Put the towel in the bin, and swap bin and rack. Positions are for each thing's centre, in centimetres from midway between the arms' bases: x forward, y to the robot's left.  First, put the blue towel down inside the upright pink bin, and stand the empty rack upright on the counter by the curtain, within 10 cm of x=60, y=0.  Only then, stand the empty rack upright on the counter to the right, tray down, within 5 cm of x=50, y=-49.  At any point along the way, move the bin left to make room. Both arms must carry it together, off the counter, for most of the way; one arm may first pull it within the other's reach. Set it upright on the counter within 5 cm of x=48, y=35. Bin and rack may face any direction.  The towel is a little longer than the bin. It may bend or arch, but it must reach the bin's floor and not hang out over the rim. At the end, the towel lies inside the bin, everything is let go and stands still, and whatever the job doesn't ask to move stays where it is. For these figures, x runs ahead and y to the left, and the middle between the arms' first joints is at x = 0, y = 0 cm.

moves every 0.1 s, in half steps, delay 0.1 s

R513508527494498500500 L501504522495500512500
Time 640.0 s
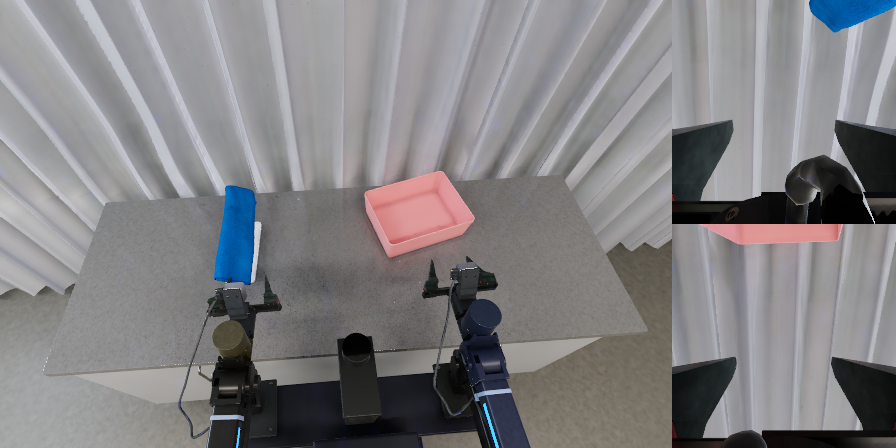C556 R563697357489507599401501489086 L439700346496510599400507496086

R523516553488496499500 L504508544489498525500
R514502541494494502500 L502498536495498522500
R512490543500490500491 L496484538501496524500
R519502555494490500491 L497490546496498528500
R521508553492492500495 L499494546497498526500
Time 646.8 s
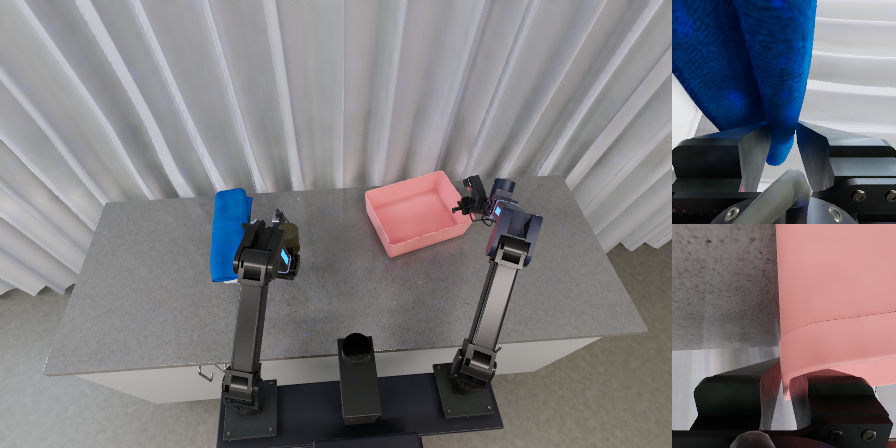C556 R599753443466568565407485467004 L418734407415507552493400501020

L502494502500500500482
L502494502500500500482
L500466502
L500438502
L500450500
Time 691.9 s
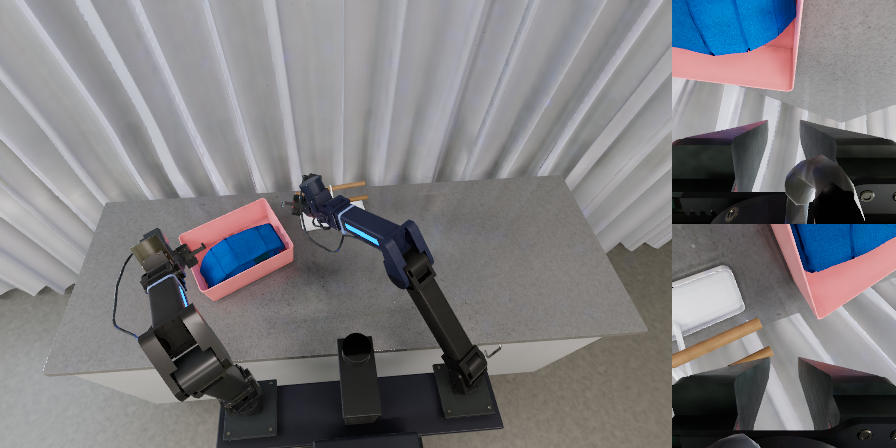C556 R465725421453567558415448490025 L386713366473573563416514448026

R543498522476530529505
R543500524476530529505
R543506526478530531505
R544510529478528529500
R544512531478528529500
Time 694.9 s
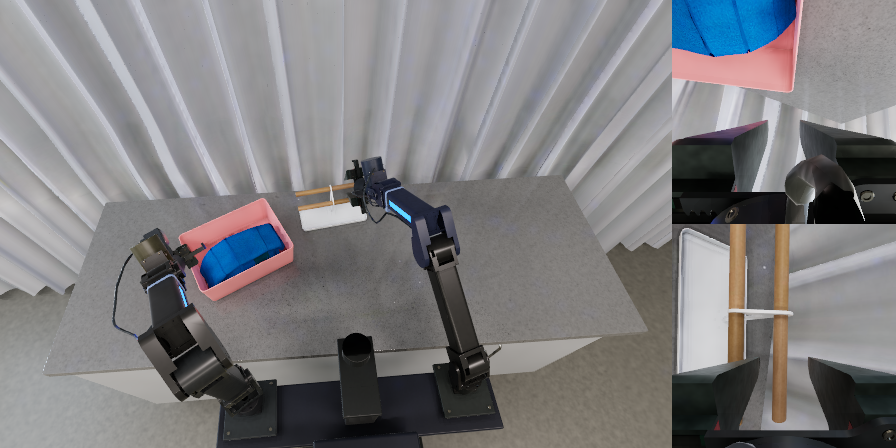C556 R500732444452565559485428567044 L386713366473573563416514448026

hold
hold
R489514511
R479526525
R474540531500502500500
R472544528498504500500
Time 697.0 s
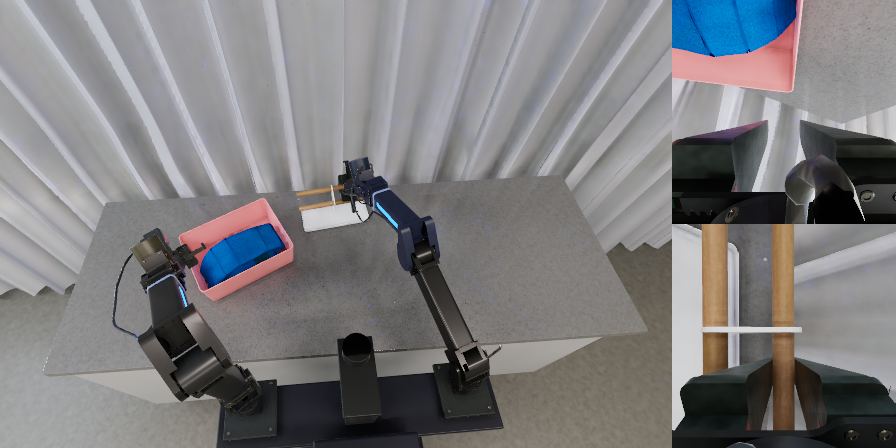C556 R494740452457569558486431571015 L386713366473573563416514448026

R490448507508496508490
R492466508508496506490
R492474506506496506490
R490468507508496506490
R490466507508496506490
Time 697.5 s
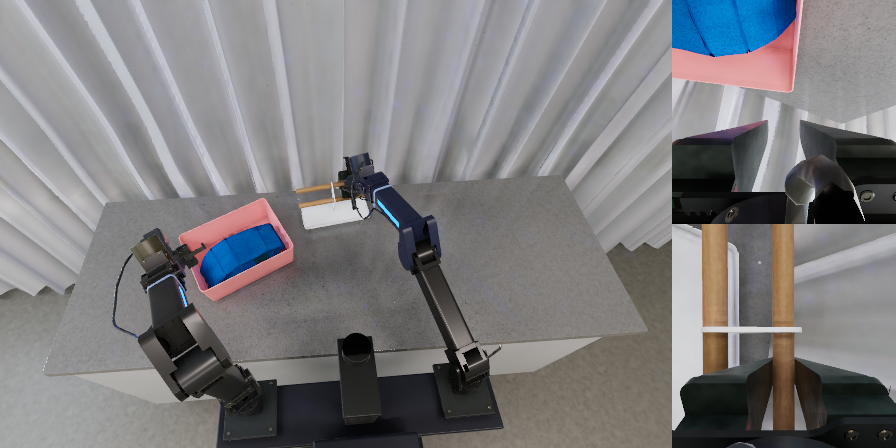C556 R494736452456568559486430570015 L386713366473573563416514448026

R494472508506498506490
R496478506506498504490
R496486504
R498496502
hold
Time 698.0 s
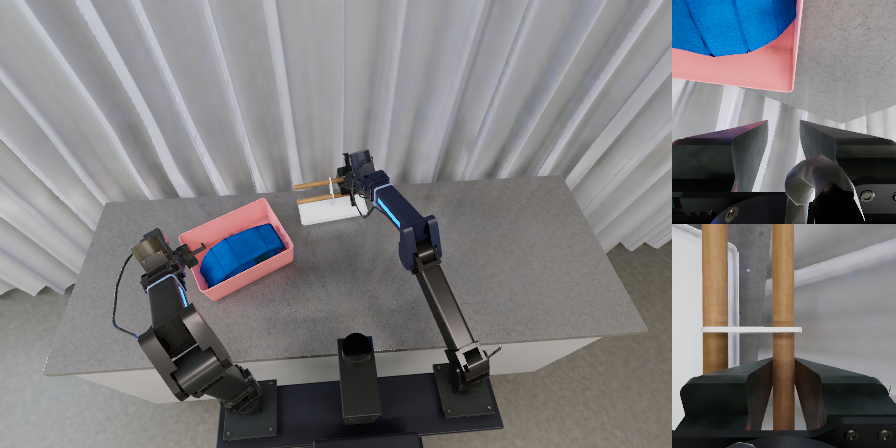C556 R492732453453565560487427567015 L386713366473573563416514448026

hold
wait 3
R530502494498504500490
R561502489498510500490
R550492495502508500490
R558478507506510502490
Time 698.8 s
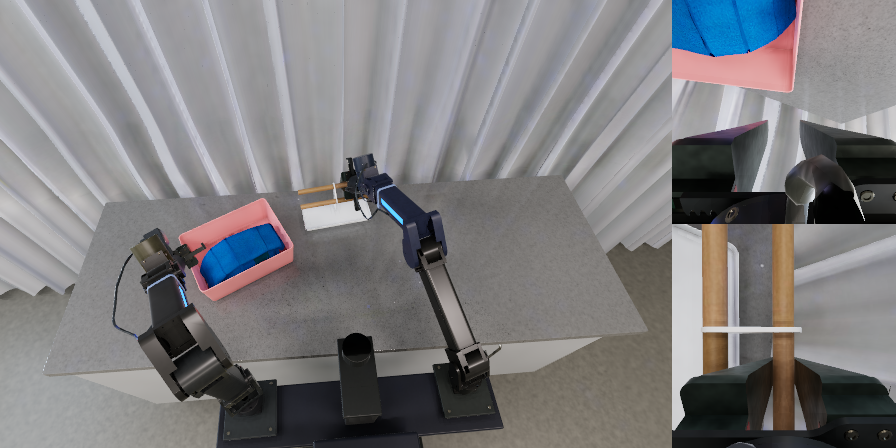C556 R499735450455567559488430570015 L386713366473573563416514448026

R564480502506512502490
R575488492502512500490
R548490497504508500490
R550488499504508500490
R562488495504510500490
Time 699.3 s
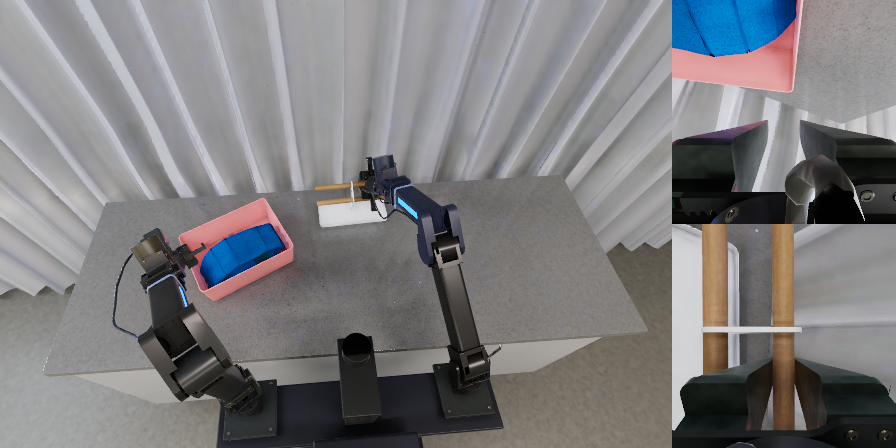C556 R513733449460566563493429570015 L386713366473573563416514448026

R573490492502512500490
R552488499504508500490
R554488499504508500490
R562490493502510500490
R571490488502510500490
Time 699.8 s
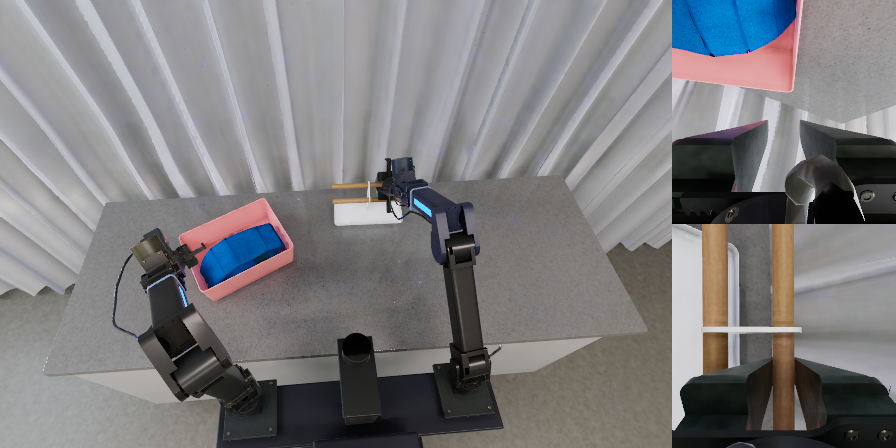C556 R528733447465566566499429570015 L386713366473573563416514448026

R544490494502506500490
R554490497504508500490
R564492494504510500490
R573492488502512500490
R548490495502508500490
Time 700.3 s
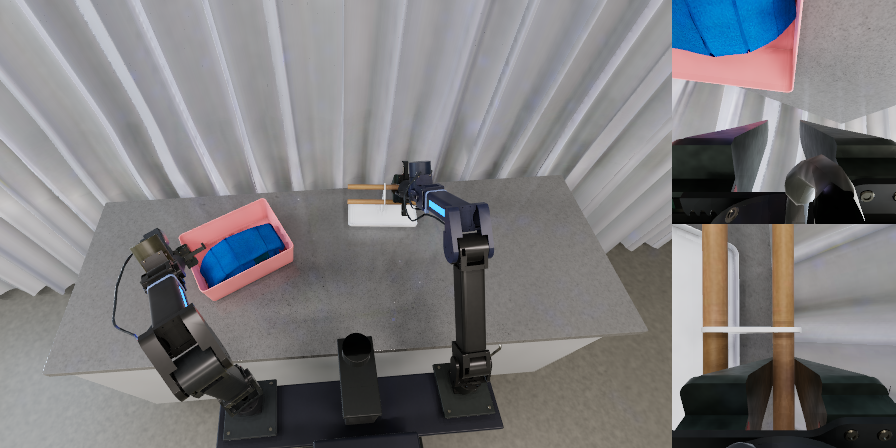C556 R542732444469566568504429570015 L386713366473573563416514448026

R554490495502508500490
R565494492502510500490
R571496486502510500490
R550494493502508500490
R554492495502508500490
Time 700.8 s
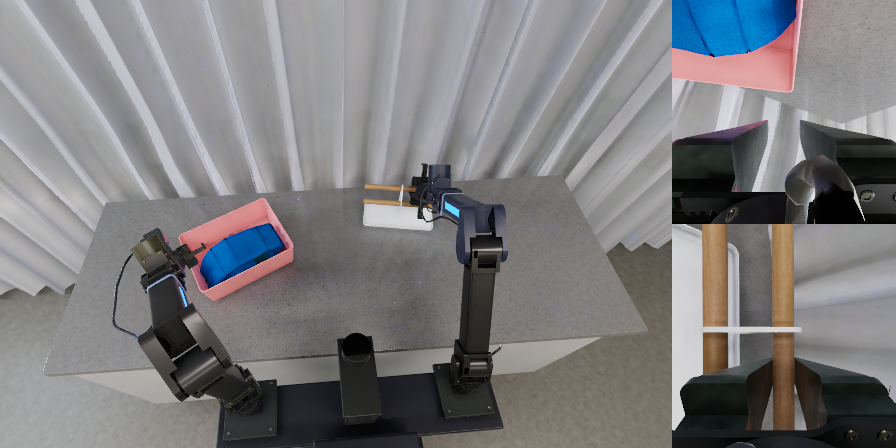C556 R557732442475566571510429570015 L386713366473573563416514448026

R563492491502510500490
R569494486502510500490
R551496491502508500490
R554496493502508498490
R563494490502510498490
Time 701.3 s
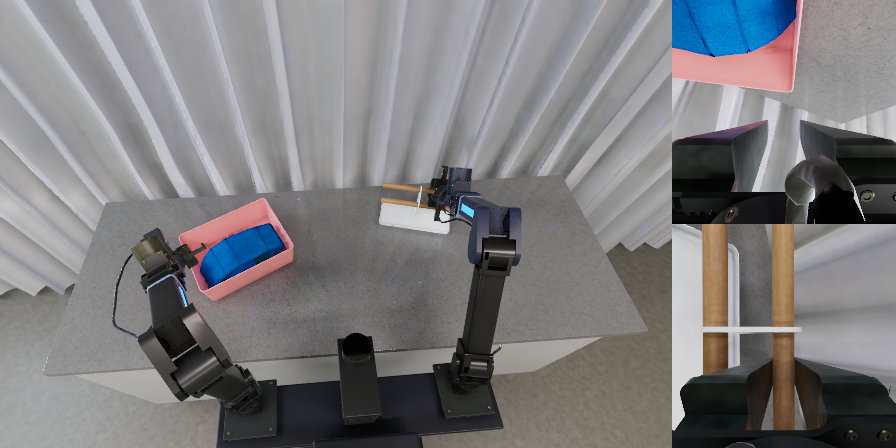C556 R570732440481566573515429569015 L386713366473573563416514448026

R569494484502510500490
R551496491502508500490
R555496491502508500490
R561498487502510500490
R567498484502510500490
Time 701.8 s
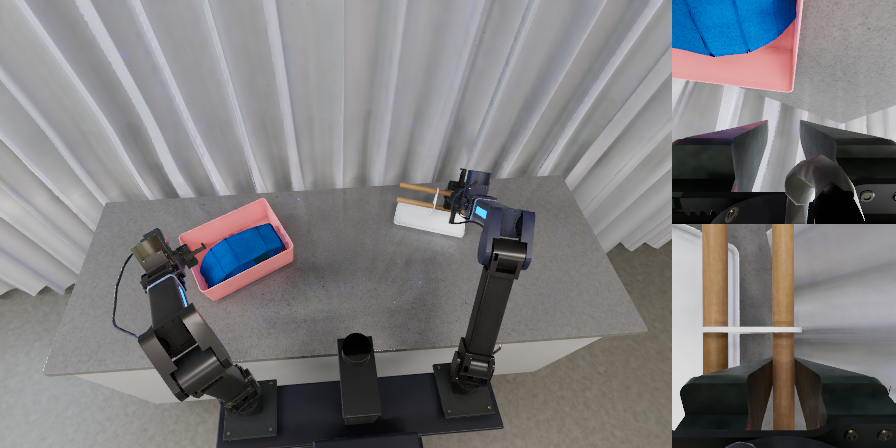C556 R583732437485566574520429567015 L386713366473573563416514448026

R551496489502508500490
R553496489502508498490
R559498487502510500490
R569500484500512500490
R551498489500508500490
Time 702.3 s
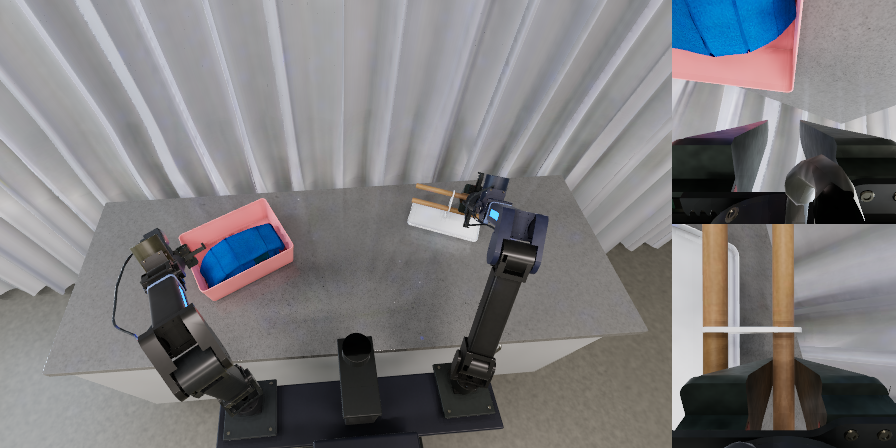C556 R598733434492566575525429565015 L386713366473573563416514448026

R555500487500508498490
R561502483500510500490
R567506482500510500490
R549506487500508500490
R551506487500510500490
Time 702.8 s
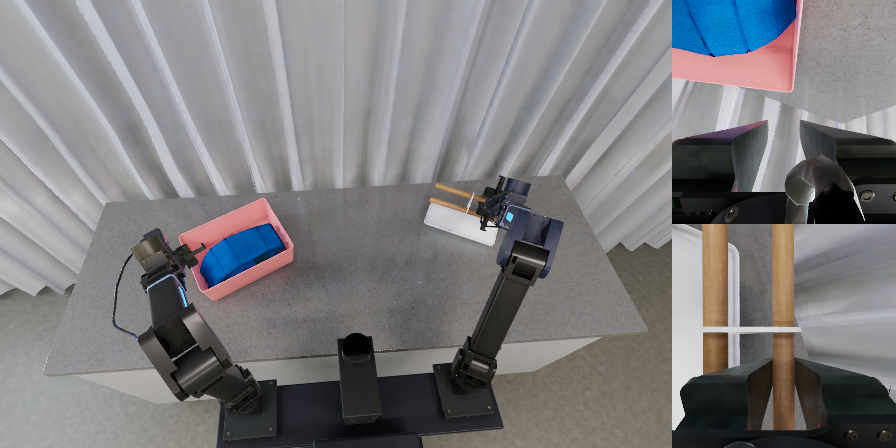C556 R613733430499565576530428562015 L386713366473573563416514448026

R559506485500510500490
R571506484500510502490
R551504487500508500490
R541518486498508500490
R535530488498506502490
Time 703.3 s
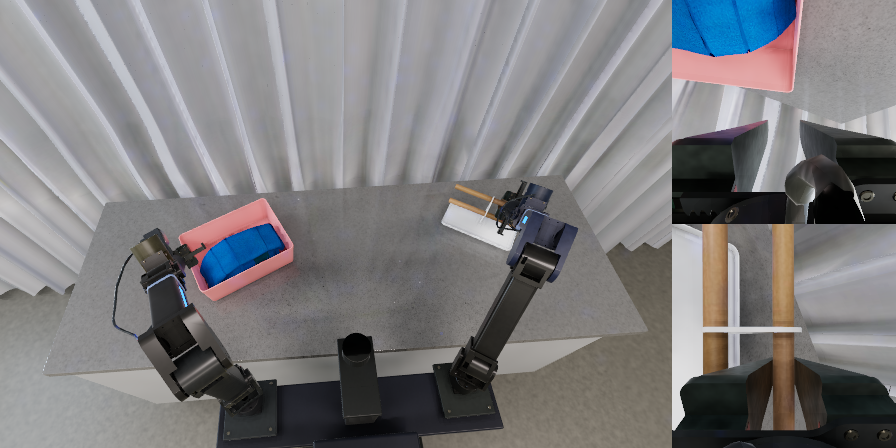C556 R626733427505565576535428560015 L386713366473573563416514448026

R522540493
R512542497
R504536500
R500532500
R498518500
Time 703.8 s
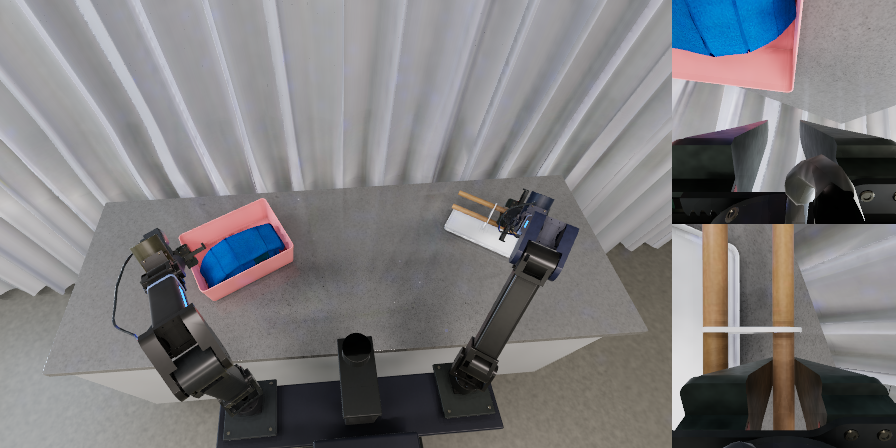C556 R629742426506566575537429560015 L386713366473573563416514448026

R498508500
R498506498500500500529
R498506498500500500529
R498506496498500500523
R499516490494502502505
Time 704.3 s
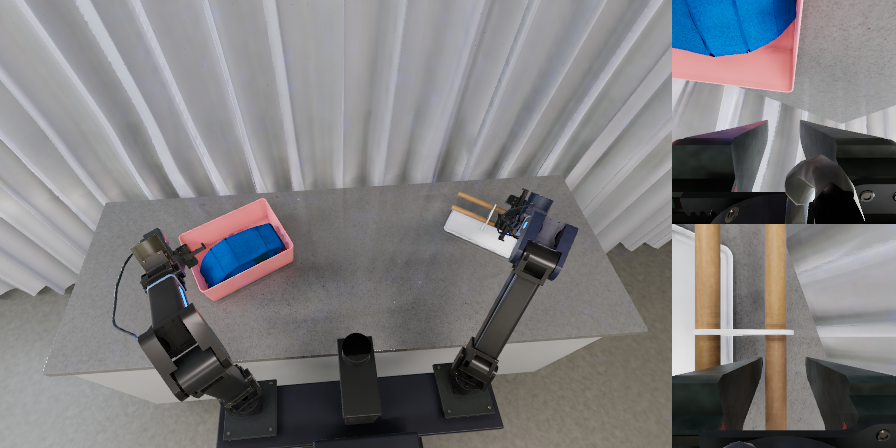C556 R629741428505563578535426557043 L386713366473573563416514448026

R499516490494502502500
R498512492
R498508496
R499488476
R498466456
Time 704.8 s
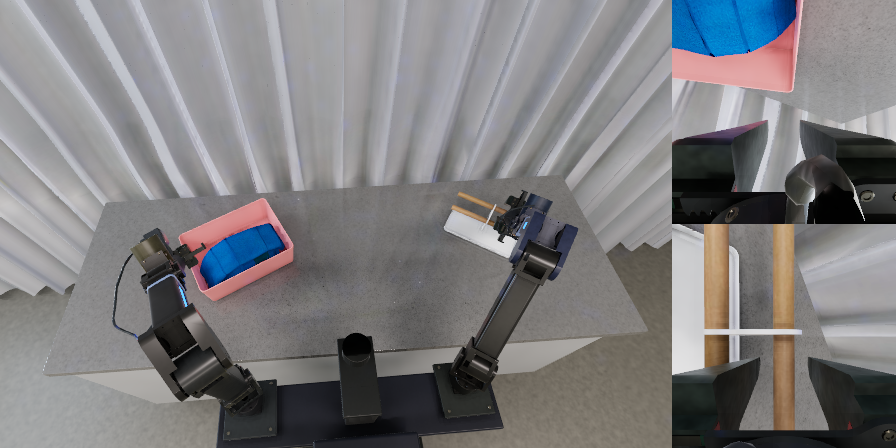C556 R628742425505565576537428559043 L386713366473573563416514448026

R497444448
R501432450
R499414452
R499398454
R500400460
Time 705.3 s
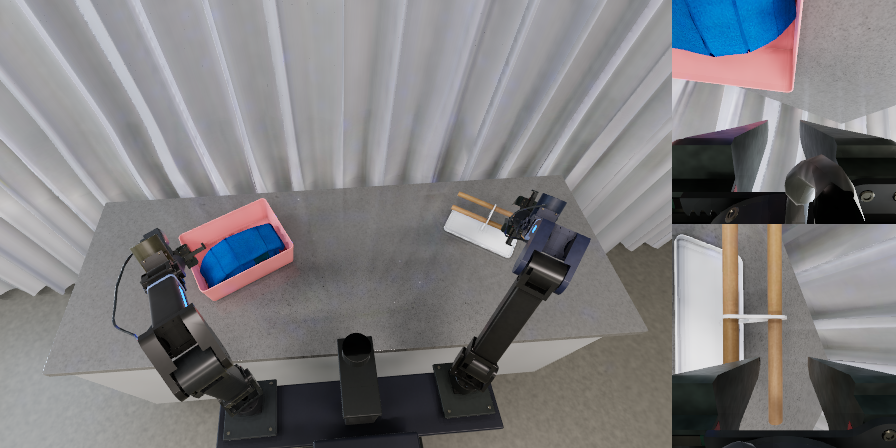C556 R628724414506565576536428559043 L386713366473573563416514448026

R498414464
R495456478
R497486490
R496502498
hold
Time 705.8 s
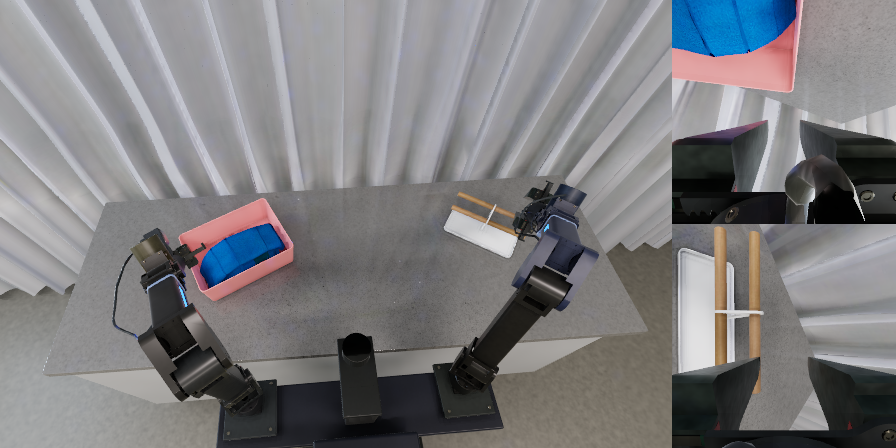C556 R628713410505565576536428559043 L386713366473573563416514448026

hold
hold
hold
hold
hold
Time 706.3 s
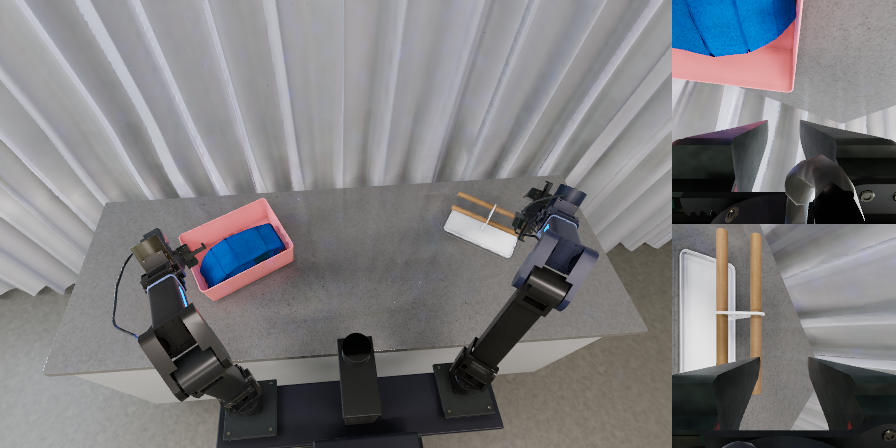C556 R628713410505565576536428559043 L386713366473573563416514448026

hold
hold
hold
hold
hold
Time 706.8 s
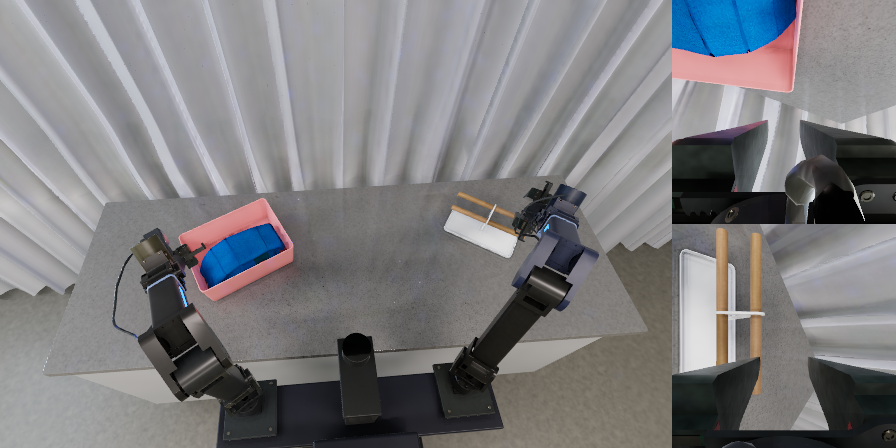C556 R628713410505565576536428559043 L386713366473573563416514448026

hold
hold
hold
hold
hold
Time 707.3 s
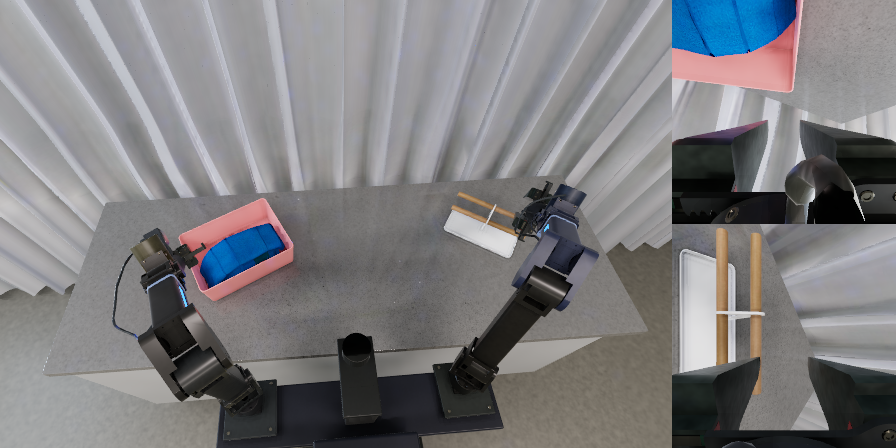C556 R628713410505565576536428559043 L386713366473573563416514448026

done
